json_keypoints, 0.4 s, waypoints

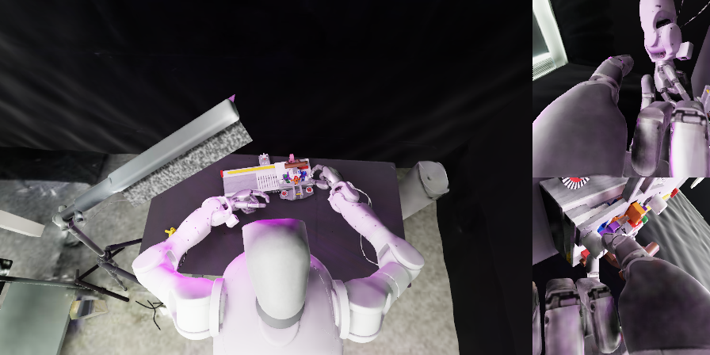R 556 -165 78, 25 65 -72, -93 37 1, 18, tips -42 -82 196, -42 -109 197, -26 -79 97, -5 -80 91, 14 -85 82. L 388 43 178, -37 -89 26, 68 -45 -58, 23, tips -41 86 192, -41 117 192, -22 83 95, -3 85 90, 15 90 78. Camera 7 29 1301, 40 1 -91, 1 -100 -1
{"right": {"points": [526.1, -243.3, 164.4, 573.9, -172.3, 78.2, 538.4, -158.1, 78.7], "thumb": [-41.9, -81.8, 196.1], "index": [-41.8, -108.9, 196.7], "middle": [-25.5, -78.7, 97.0], "ring": [-4.5, -80.4, 90.8], "little": [14.0, -84.7, 81.8]}, "left": {"points": [431.4, 149.9, 146.7, 402.3, 32.9, 165.0, 372.8, 52.2, 190.0], "thumb": [-41.5, 85.5, 191.8], "index": [-40.9, 117.5, 192.3], "middle": [-22.2, 83.2, 95.4], "ring": [-3.1, 85.0, 89.7], "little": [15.4, 89.9, 78.1]}}

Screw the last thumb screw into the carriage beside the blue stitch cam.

{"right": {"points": [546.1, -249.7, 162.2, 566.6, -167.9, 76.3, 546.8, -165.0, 76.6]}, "left": {"points": [431.7, 149.8, 146.8, 403.0, 32.5, 164.7, 372.5, 52.4, 190.5], "thumb": [-41.4, 85.8, 191.7], "index": [-40.8, 117.1, 192.2], "middle": [-22.2, 83.3, 95.3]}}
